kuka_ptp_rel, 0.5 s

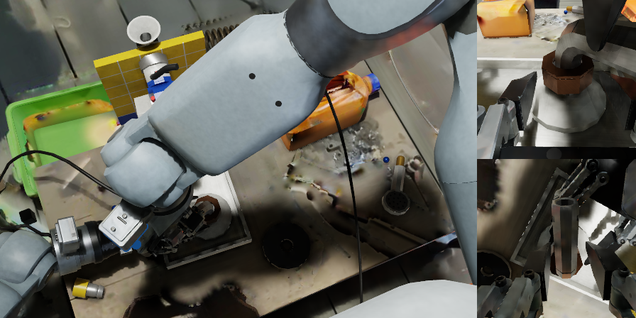R joints 55 90 -106 103 65 -37 -32, 365 14 111, 4 -7 -100, 88 47 0, 34. L joints 13 -44 65 -77 -52 -28 43, 387 -15 53, -3 -96 -26, -100 3 1, 57. Camera 100 30 984, 35 -15 -92, -39 -92 0

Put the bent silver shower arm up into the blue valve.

R: PTP_REL {A1 -1.27, A2 0.24, A3 -0.58, A4 -0.43, A5 -0.22, A6 0.12, A7 0.85}
R: GRIP(32.6)
L: PTP_REL {A1 0.21, A2 -1.04, A3 0.03, A4 0.21, A5 0.43, A6 0.38, A7 -0.89}
L: GRIP(56.2)
